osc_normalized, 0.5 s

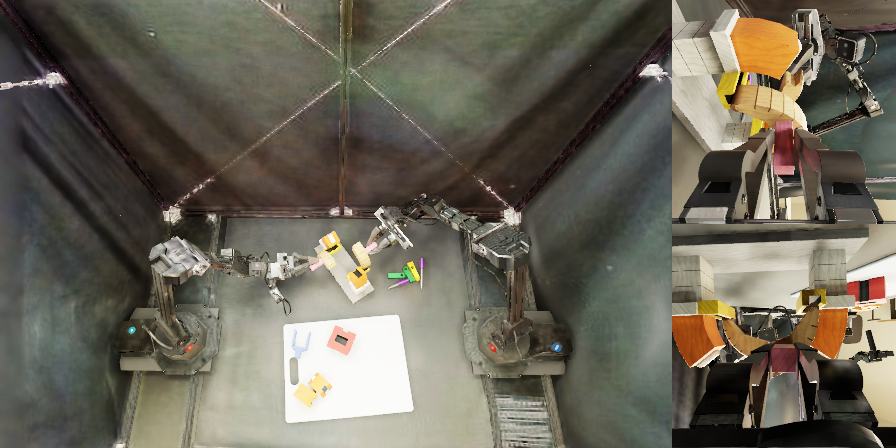R 257 -86 119, -55 76 -35, -82 -58 5, 16. L 213 81 115, 8 -100 -3, -7 -4 100, 16. Camera -210 14 1247, 44 1 -90, 1 -100 0

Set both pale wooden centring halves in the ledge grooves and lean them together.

[-0.024, 0.016, -0.033, 0.000, 0.000, 0.000, 1.00, 0.016, -0.016, -0.034, 0.000, 0.000, 0.000, 1.00]
